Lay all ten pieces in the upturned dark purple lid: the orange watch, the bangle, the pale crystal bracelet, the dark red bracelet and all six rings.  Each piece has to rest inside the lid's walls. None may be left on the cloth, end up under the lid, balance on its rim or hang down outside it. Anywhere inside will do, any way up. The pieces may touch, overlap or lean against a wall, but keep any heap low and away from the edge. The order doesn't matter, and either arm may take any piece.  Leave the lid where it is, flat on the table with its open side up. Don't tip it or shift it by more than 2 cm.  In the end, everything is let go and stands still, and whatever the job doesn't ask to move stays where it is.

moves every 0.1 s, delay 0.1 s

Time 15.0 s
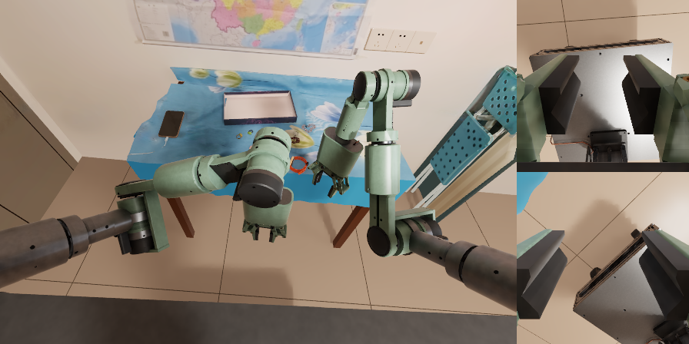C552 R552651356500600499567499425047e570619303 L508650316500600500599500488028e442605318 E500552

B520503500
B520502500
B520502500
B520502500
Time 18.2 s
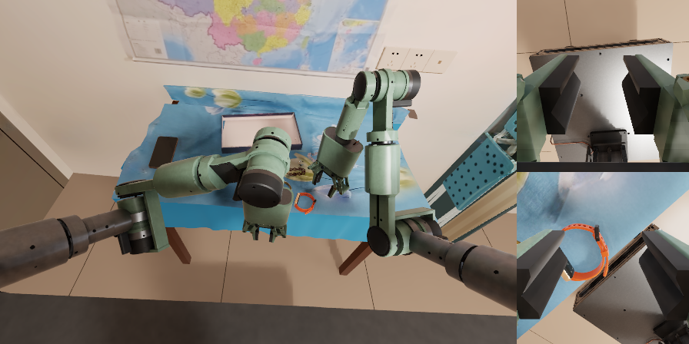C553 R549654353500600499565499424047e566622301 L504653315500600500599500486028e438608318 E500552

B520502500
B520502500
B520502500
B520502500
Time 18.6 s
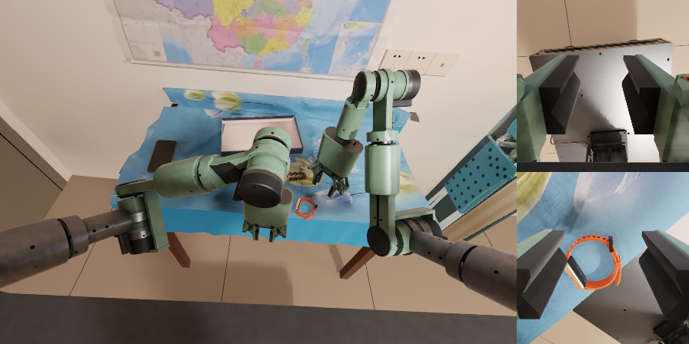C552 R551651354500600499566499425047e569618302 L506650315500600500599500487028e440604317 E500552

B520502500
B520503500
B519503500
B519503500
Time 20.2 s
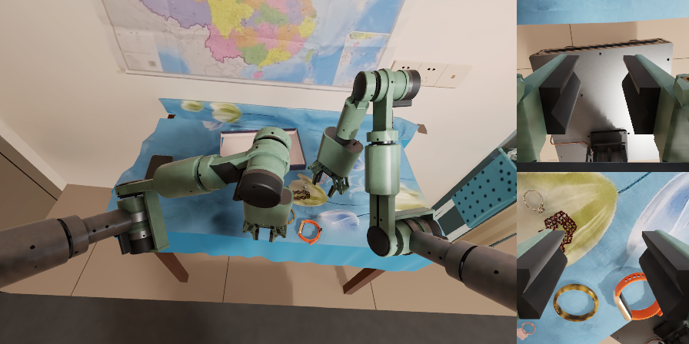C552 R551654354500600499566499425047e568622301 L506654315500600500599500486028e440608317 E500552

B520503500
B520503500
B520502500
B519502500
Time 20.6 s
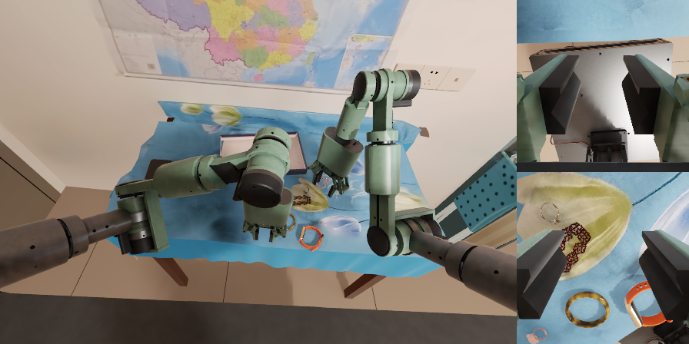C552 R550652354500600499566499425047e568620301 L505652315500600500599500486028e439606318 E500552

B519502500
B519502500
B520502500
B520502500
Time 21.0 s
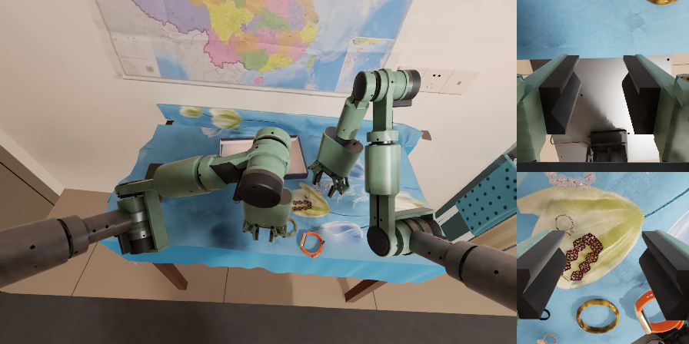C552 R551654355500600499566499425047e569621302 L506653316500600500599500487028e440607318 E500552

B520503500
B520503500
B520503500
B520502500
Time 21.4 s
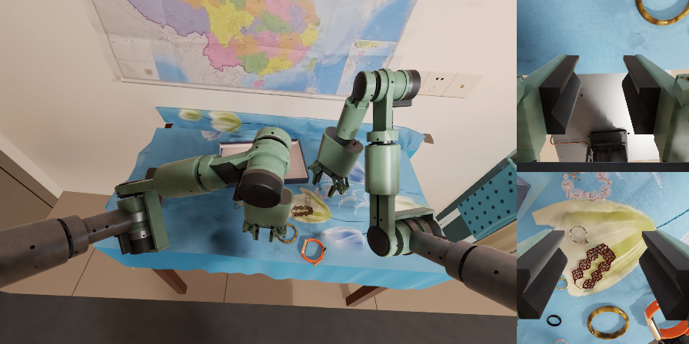C552 R551650352500600499566499425047e568617299 L505649313500600500599500486028e439603316 E500552

B520502500
B520502500
B520502500
B520503500
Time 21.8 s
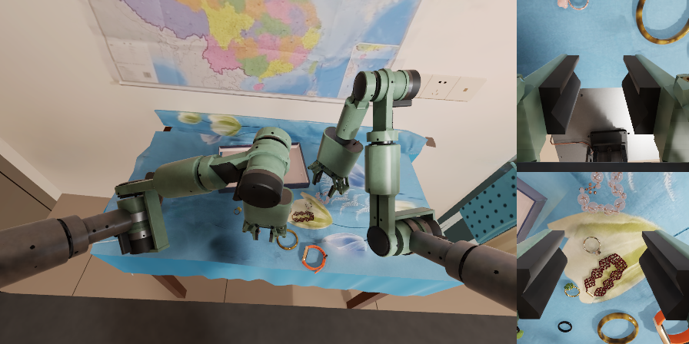C552 R550652355500600499566499425047e568619302 L505651316500600500599500486028e439606319 E500552

B520503500
B520503500
B519502500
B514502500
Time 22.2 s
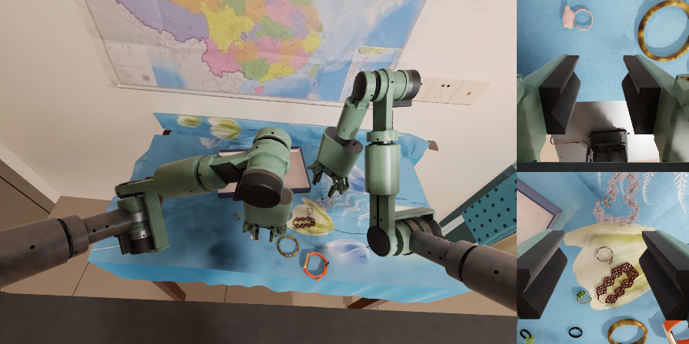C552 R552651353500600499566499425047e570619300 L507651314500600500599500487028e442605316 E500552

B509501500
B505501500
hold
hold
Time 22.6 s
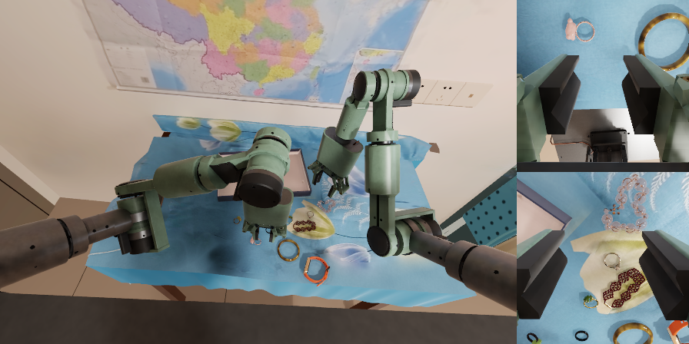C552 R554651355500600499566499425047e572619302 L509650316500600500599500487028e443605318 E500552

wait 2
R505499500 L502500507500501501500
R511499500 L504500513
R521504500 L508501526500501500500e495477522
R529508500 L511503538499502500500e494469528
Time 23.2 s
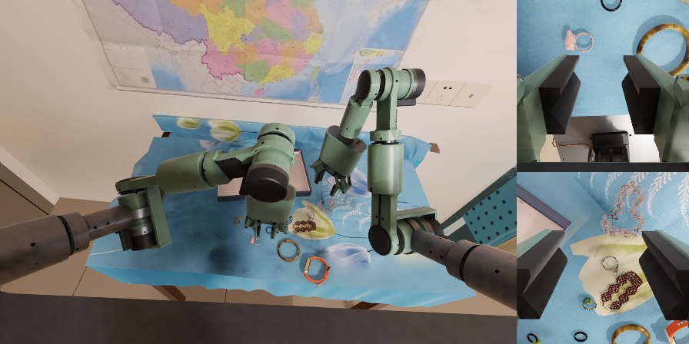C552 R557651355500600500566500425047e574619302 L511651320500600500599500485028e444602320 E500552

R520517500e524512496 L507514531
R509524500500501499500e519513491 L504526516500501500500
R504520499 L502523506500502500505
R501512499 L500515502500501500505e493493509
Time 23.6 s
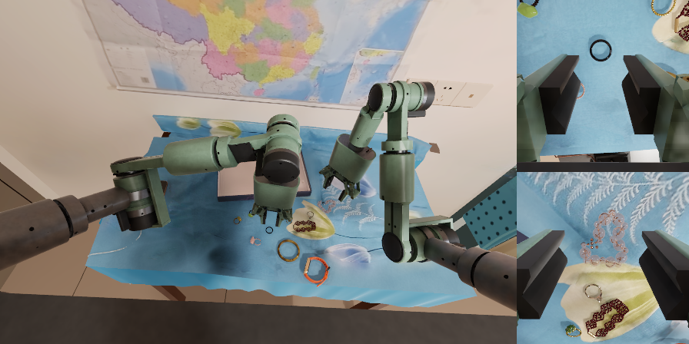C552 R564659355501600500566500425047e581623300 L514659330499600499598500482029e442596326 E500552

R500505500 L500507500e494490510
L499501502
hold
hold
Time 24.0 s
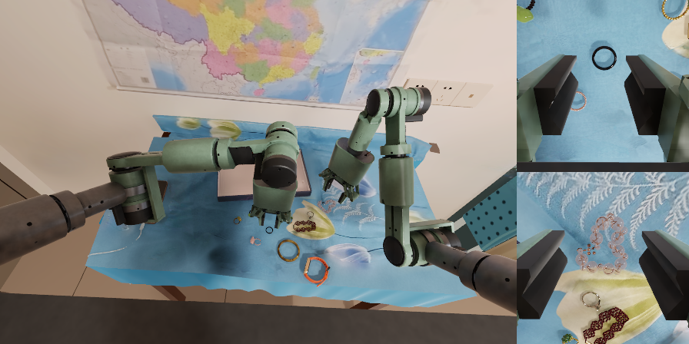C552 R564660355501600500566499425047e582625298 L514661330499600499598500482031e440595328 E500552

R502506498 L501505499
R503512497501501500500 L502511498
R502516498 L501515499501500500500
R501519499 L500517499e494497504
R501515499e512506496 L500514500e494493507
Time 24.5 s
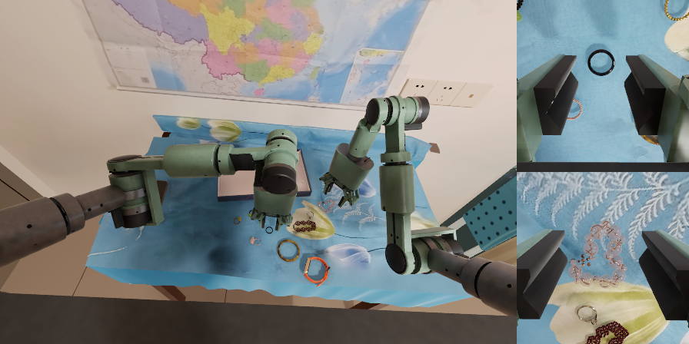C552 R565665354501600501565500424047e583627295 L515666329500600500598500481031e440596327 E500552

R500511499e513504499 L499510502
R501508500 L500507501
R500505500 L500504500
R500502500500500500460 L500502499500500500475e497493506
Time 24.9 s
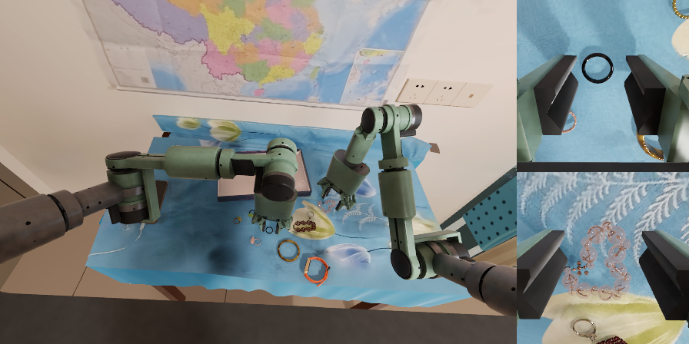C552 R565670354501600501565500424047e586629293 L515670330500600500598500482031e439595328 E500552

R500500500500500500460 L500500500500500500475e497493506
R500499500500501500466 L499499502500500500485
R500499500500500500477 L499500500500500500493
R500500500500500500477 L500500500500500500493
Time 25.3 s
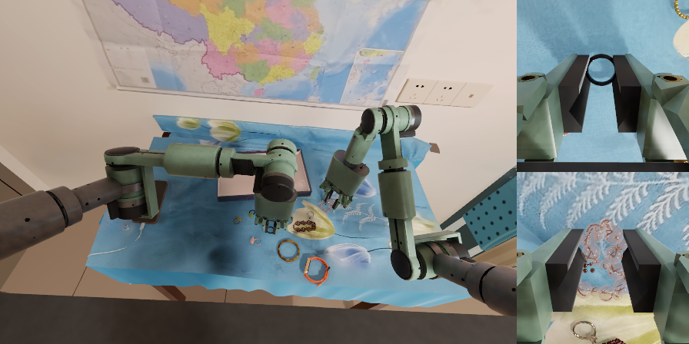C552 R565670354501600501565500424024e586629293 L515670330500600500598500482015e439594329 E500552

R500500500500500500477 L500500500500500500493
R500494500 L500494500
R500489500 L500489500
R500480500e506494514 L500480500
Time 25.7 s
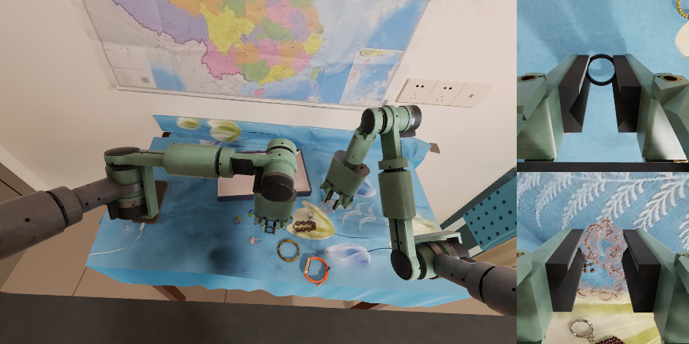C552 R565670353501600500565500424024e586628294 L514669330500600500598500482015e439593330 E500552

R500473500e506491518 L500473500e500479513
R501478501 L500478501e499479513
R501485501 L500484502
R500492501 L500492501
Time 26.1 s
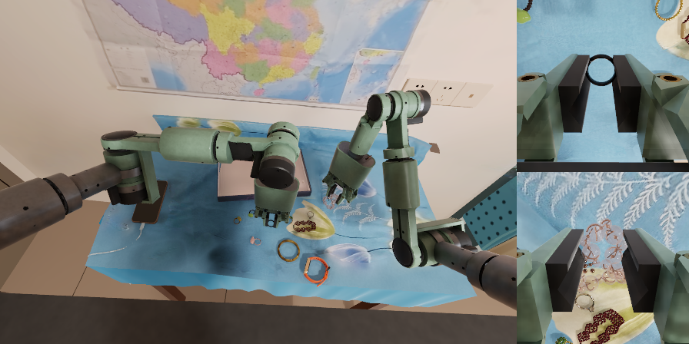C552 R565661353501600500565499424024e587626299 L515660330500600500598500482015e439587333 E500552

R500497500
hold
hold
hold
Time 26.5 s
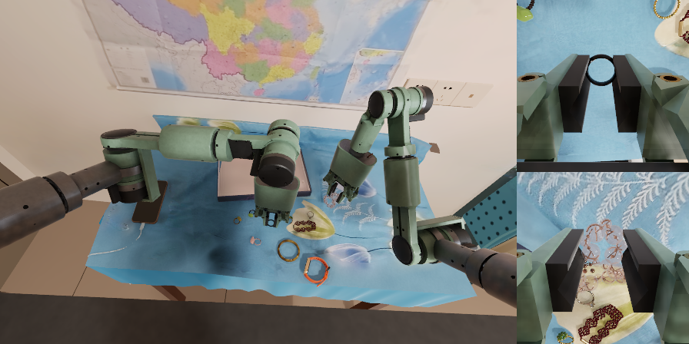C552 R565659353501600500565499424024e587625300 L515659330500600500598500482015e439586334 E500552

hold
R500493501 L498499504501500499490
R500487501 L495498508
R492476503 L489498519502500499490
R486468505500498501490 L485498528e480491512
R468474511501495501490 L480499538502500499490e475490514
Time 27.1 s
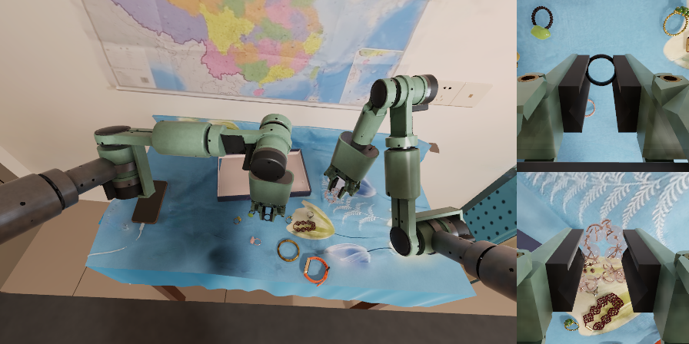C552 R563650355501600500566500425024e583620305 L511658337501600502598499481015e433585337 E500552

R451484515502493501490 L476499545503500498490
R444492517503491502490 L474499548503500498490
R443497517503490502490e477482508 L473500548503500499490
R445498517503490502490e481481510 L471500548503500499490
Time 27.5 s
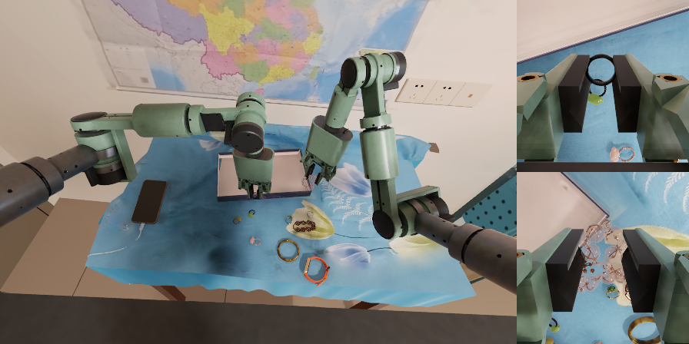C552 R540646363498600504575504433024e573612310 L501658357504600506598498480015e422582342 E500552

R449498517503489502490 L469499549503500499490
R454504516502491501490 L466501548502500499490
R457508516502492501490 L465502548502500498490e473502502
R468526510502494501490 L478507543e487504499
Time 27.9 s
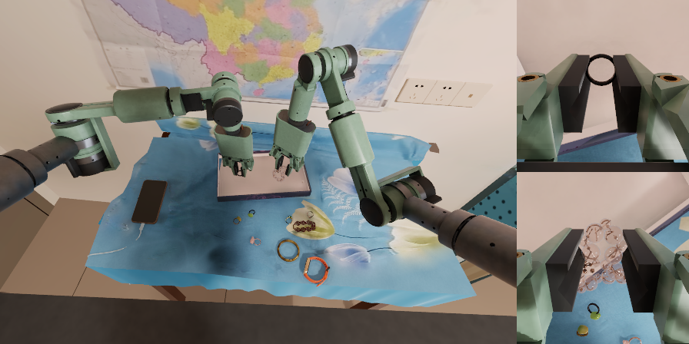C552 R523648370496600507582507443024e566607313 L489658377506599510598496478015e412580345 E500552

R479543504502496501490 L491512536502499499490
R494539506e510509499 L495516524
R505528512e515503507 L494520514
R508518512 L497517506
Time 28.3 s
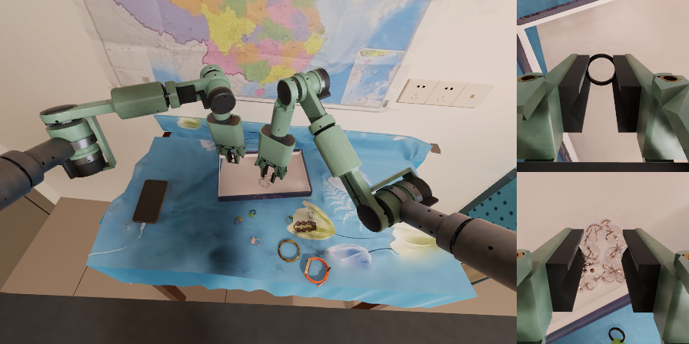C552 R516663375494599508585509448024e566608312 L484664392507599512598495479015e410582345 E500552

R505509508 L500511501
R502504504500500500521 L500506500501500500515
R501502501500500500521 L500502500501500500515
R500500500500500500519 L500500500500500500512
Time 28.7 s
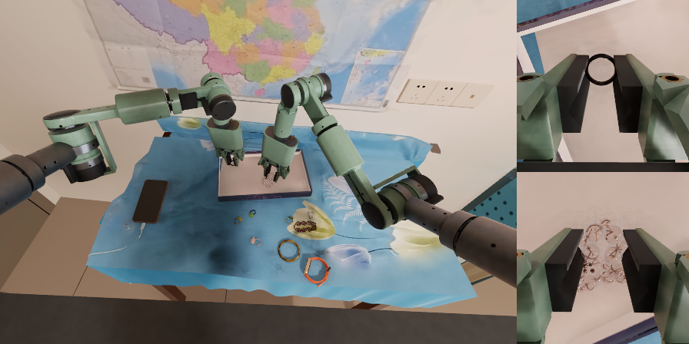C552 R517666377494599509585509448031e568608313 L483668392507599513598496480021e410583344 E500552

R500500500500500500506e504498504
Re504498504
hold
hold
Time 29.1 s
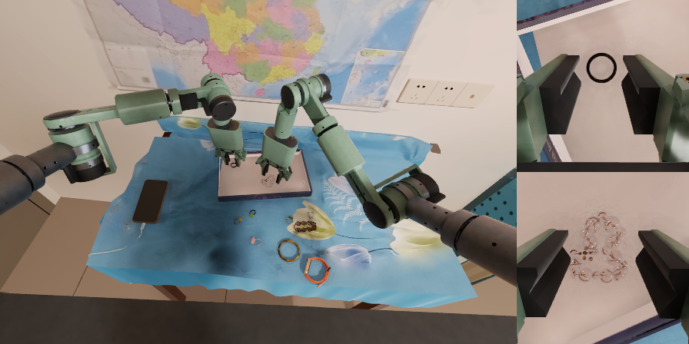C552 R517666376494599508585509448043e569608313 L483668392507599513598495480028e410583344 E500552

hold
hold
hold
hold
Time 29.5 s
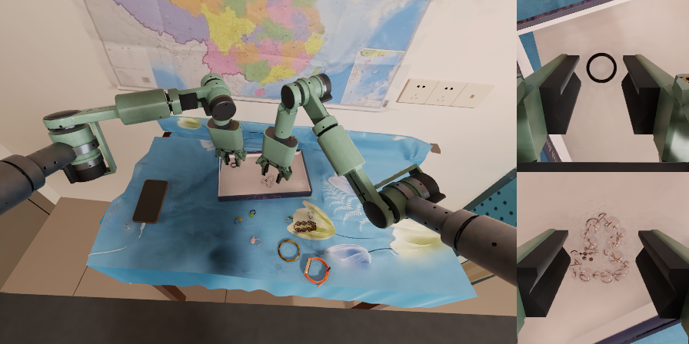C552 R517666376494599508585509448043e569608313 L483668392507599513598495480028e410583344 E500552

hold
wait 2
R500494500 L500493500
R500488500499499499500 L500487499
R507482493499497499500 L504478489499501500500
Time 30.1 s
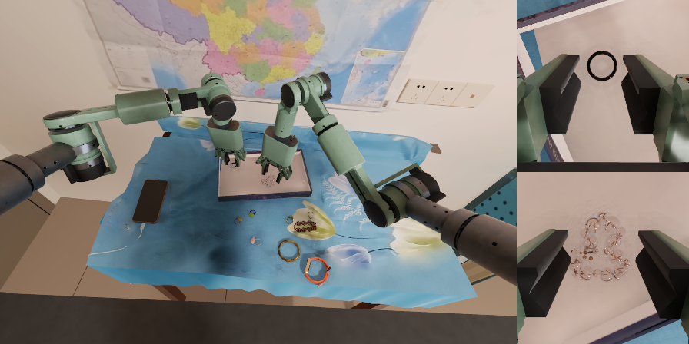C552 R517665376495600508585509449043e569608314 L484667392507599513598496479028e410583344 E500552

R513476487499495499500 L508471480
R525485476499493498500 L516480464498501501500
R535496465499493498500 L521491450497501502500
R539501461498493498495 L522496445497501502500
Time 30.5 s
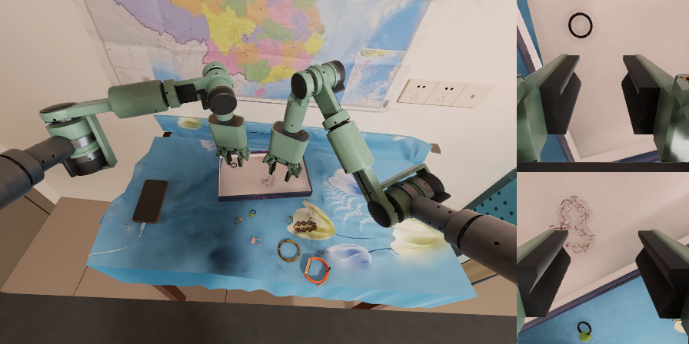C552 R527657366496600506590506457043e575611313 L489657377506599510598496479028e412582344 E500552

R539500461498493498495e533523489 L522499444497502502500e520517490
R536501464498493498494e532519491 L521500448497502502500e522518488
R534501468498492498500 L521501450496501502500
R526504474498493498500 L517502459496502502500
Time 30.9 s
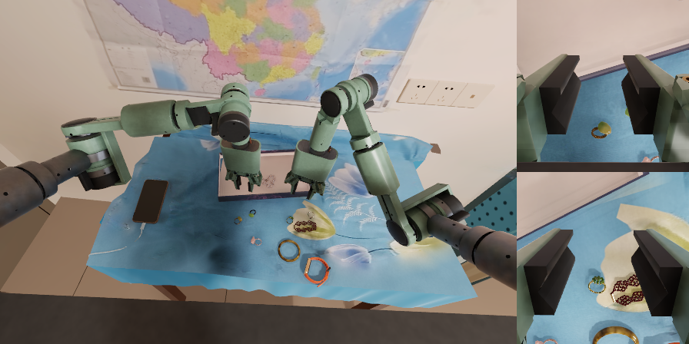C552 R540657352498600503594503466037e585619308 L496657356503600505598498478028e419586341 E500552

R520506480498493498500 L513504468497502501500
R511508489498494499500 L507508482498501501500
R505510496499495499500 L503510493498501501500
R501505499500497499500 L501506498
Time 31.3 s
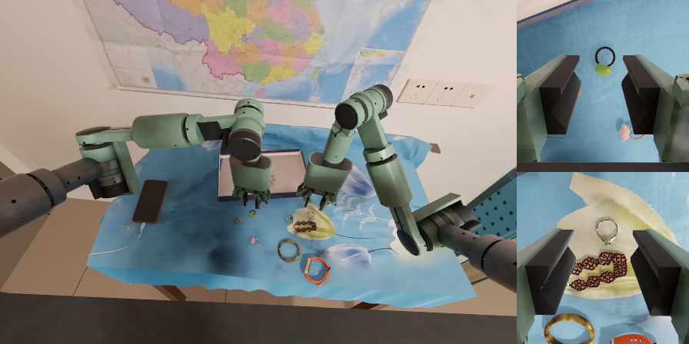C552 R547660344500600501597500477037e591623305 L501660345501600501597500476028e425589338 E500552

hold
hold
hold
R501506499499498501500 L501506498
R501512499499497501500 L502512496499501501500
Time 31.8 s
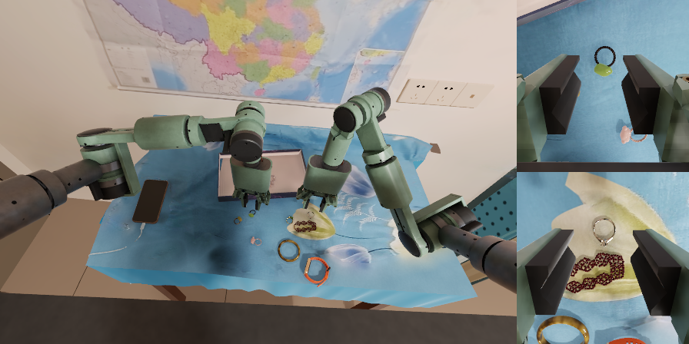C552 R547661344500600500598500478037e592624304 L501661344501600500597500476028e425590338 E500552

R501516499 L502516496
R500518500 L501518498
R501515500 L500516500
R501511499 L500512500
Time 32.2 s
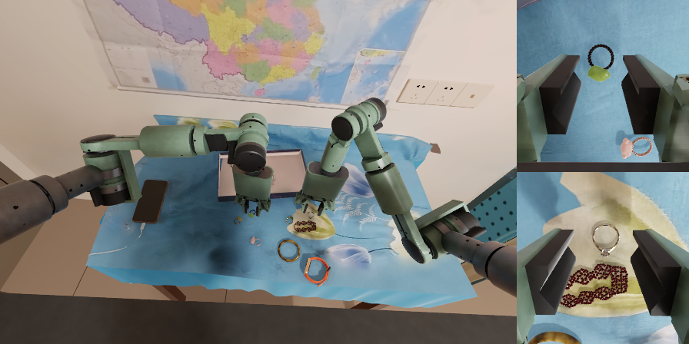C552 R547667344500600500598500480037e594626302 L501667343500600499597500475028e426592336 E500552

R500507500 L500507500e499497502
R500504500 L500504500e499494503
R500502500500499500471 L500502500501500500479
R500501500500499500471 L500500500501500500479
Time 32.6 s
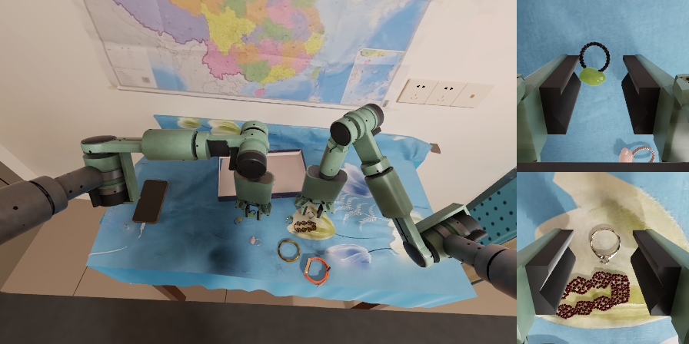C552 R547670344500600500598500480031e594627300 L502671342500600499597500474024e426592336 E500552

R500500500500500500483 L500500500500500500488
L500500500500500500491
L500499500500500500491
L500499500500500500491
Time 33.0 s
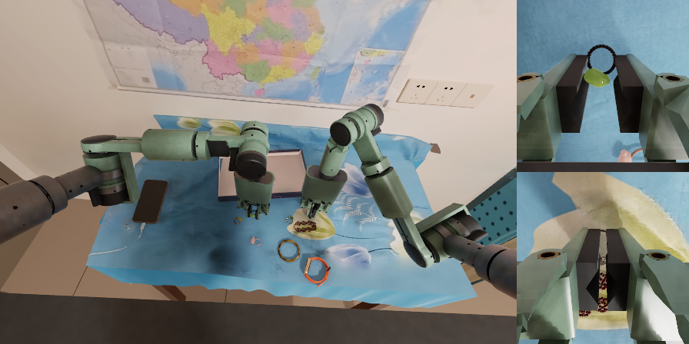C552 R547670344500600500598500480004e595627300 L502671342500600500597500474017e426592336 E500552

hold
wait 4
R500499500500500500529
R500500500500500500529
R500500500500500500521
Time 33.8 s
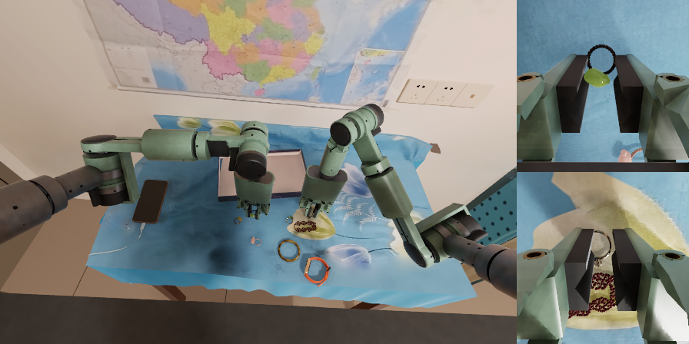C552 R547670344500600500598500480020e595627300 L502671342500600500597500474017e426592336 E500552

R500500500500500500505
hold
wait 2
R500493500
R500487500
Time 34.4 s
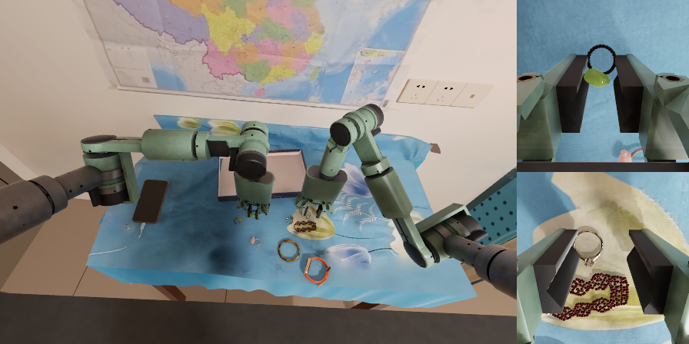C552 R547670344500600499598500480032e594627300 L502671342500600500597500474017e426592336 E500552

R500482501
R499477501
R499482501
R499489501
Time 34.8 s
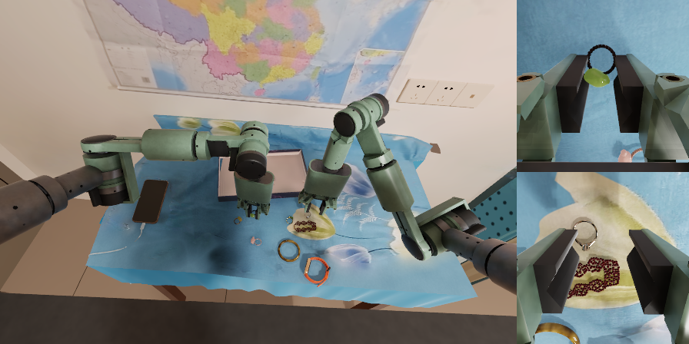C552 R548663344501600499598499480032e593625303 L502671342500600500597500474017e426592336 E500552

R500494500
R500498500
hold
hold
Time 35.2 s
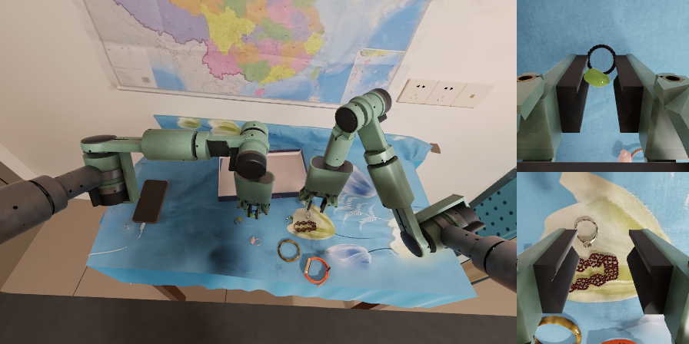C552 R548661344501600499598499480032e593624304 L502671342500600500597500474016e426592336 E500552

R496501500
R492502501501499500500
R491505501
R492509501
R495514500
